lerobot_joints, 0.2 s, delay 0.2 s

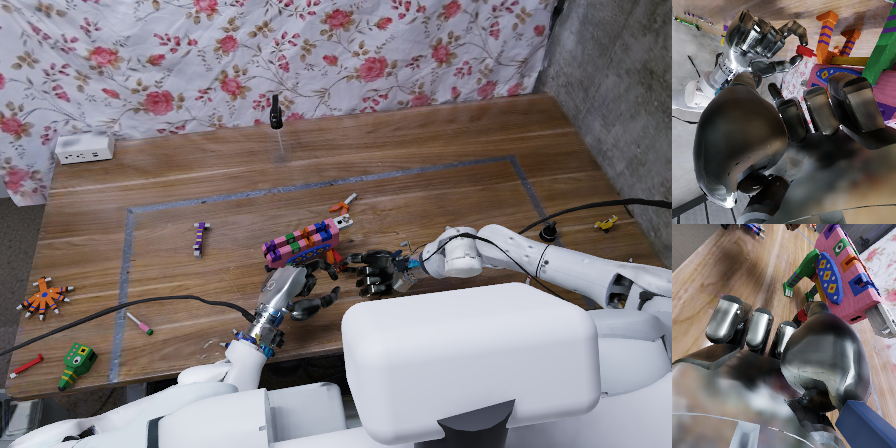R joints -21 -56 -65 -104 120 -28 -28, 492 5 60, 37 93 0, 3 -1 100, 11, tips 4 -161 235, 4 -180 236, 9 -149 145, 31 -152 139, 49 -153 126. L joints 44 63 67 -108 16 -14 48, 408 29 122, 18 -90 -39, 95 6 31, 14, tips -30 159 223, -29 181 220, -17 158 128, 3 162 122, 21 171 111. Camera -174 120 1060, 61 -9 -78, -15 -99 0
{"right_j1.pos": -20.9, "right_j2.pos": -55.8, "right_j3.pos": -64.7, "right_j4.pos": -104.4, "right_j5.pos": 119.6, "right_j6.pos": -27.7, "right_j7.pos": -27.9, "right_grip.pos": 12, "right_thumb_x.pos": 4.1, "right_thumb_y.pos": -160.7, "right_thumb_z.pos": 234.8, "right_index_x.pos": 4.5, "right_index_y.pos": -180.1, "right_index_z.pos": 236.2, "right_middle_x.pos": 9.1, "right_middle_y.pos": -149.4, "right_middle_z.pos": 144.8, "right_ring_x.pos": 30.7, "right_ring_y.pos": -152.3, "right_ring_z.pos": 138.6, "right_little_x.pos": 49.4, "right_little_y.pos": -152.8, "right_little_z.pos": 126.1, "left_j1.pos": 43.9, "left_j2.pos": 63.4, "left_j3.pos": 67.3, "left_j4.pos": -107.6, "left_j5.pos": 15.5, "left_j6.pos": -13.9, "left_j7.pos": 47.9, "left_grip.pos": 15, "left_thumb_x.pos": -30.0, "left_thumb_y.pos": 158.7, "left_thumb_z.pos": 223.0, "left_index_x.pos": -28.9, "left_index_y.pos": 181.2, "left_index_z.pos": 219.8, "left_middle_x.pos": -17.0, "left_middle_y.pos": 158.5, "left_middle_z.pos": 127.7, "left_ring_x.pos": 3.2, "left_ring_y.pos": 162.2, "left_ring_z.pos": 121.9, "left_little_x.pos": 20.6, "left_little_y.pos": 171.1, "left_little_z.pos": 110.9}

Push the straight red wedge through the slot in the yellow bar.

{"right_j1.pos": -19.9, "right_j2.pos": -54.1, "right_j3.pos": -64.9, "right_j4.pos": -102.3, "right_j5.pos": 119.6, "right_j6.pos": -28.4, "right_j7.pos": -27.8, "right_grip.pos": 0, "right_thumb_x.pos": 4.1, "right_thumb_y.pos": -160.7, "right_thumb_z.pos": 234.8, "right_index_x.pos": 4.5, "right_index_y.pos": -179.9, "right_index_z.pos": 236.1, "right_middle_x.pos": 9.1, "right_middle_y.pos": -149.4, "right_middle_z.pos": 144.8, "right_ring_x.pos": 30.7, "right_ring_y.pos": -152.3, "right_ring_z.pos": 138.6, "right_little_x.pos": 49.4, "right_little_y.pos": -152.8, "right_little_z.pos": 126.1, "left_j1.pos": 43.9, "left_j2.pos": 63.4, "left_j3.pos": 67.3, "left_j4.pos": -107.6, "left_j5.pos": 15.5, "left_j6.pos": -13.9, "left_j7.pos": 47.9, "left_grip.pos": 18, "left_thumb_x.pos": -29.8, "left_thumb_y.pos": 159.2, "left_thumb_z.pos": 222.7, "left_index_x.pos": -28.7, "left_index_y.pos": 180.6, "left_index_z.pos": 219.5, "left_middle_x.pos": -17.0, "left_middle_y.pos": 158.5, "left_middle_z.pos": 127.7, "left_ring_x.pos": 3.2, "left_ring_y.pos": 162.1, "left_ring_z.pos": 122.0, "left_little_x.pos": 20.6, "left_little_y.pos": 171.1, "left_little_z.pos": 110.9}
